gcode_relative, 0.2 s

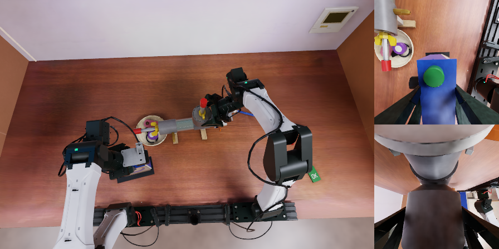R 356 -50 144, -7 76 -64, -99 -11 -1, 74. L 177 210 168, 7 -30 -95, -98 -20 -1, 42. Camera 37 15 903, 35 0 -94, -4 -100 -1

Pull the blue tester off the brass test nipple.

T1 G91 G1 X0.0 Y0.0 Z0.0 A0.0 B0.0 C0.0 S63.4
T2 G91 G1 X11.0 Y21.6 Z-9.2 A0.1 B0.5 C1.4 S29.7
